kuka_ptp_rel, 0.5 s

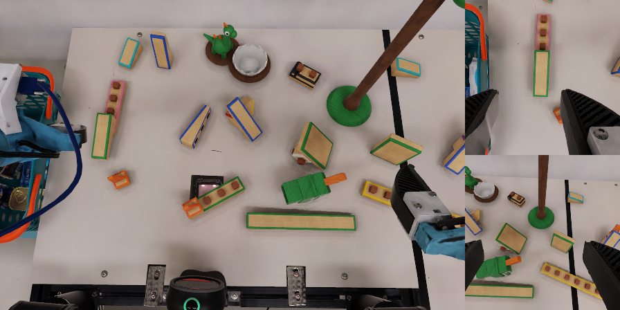R joints 0 41 -67 0 71 0, 202 -280 316, 76 3 -65, 5 -100 1, 94. L joints -5 70 -62 1 59 1, 303 275 184, 47 -1 -88, -6 -100 -1, 58. Camera 117 -22 690, 28 1 -96, 1 -100 0

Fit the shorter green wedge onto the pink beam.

L: PTP_REL {A1 0.00, A2 11.01, A3 0.63, A4 -0.49, A5 -4.60, A6 0.72}
L: GRIP(57.4)
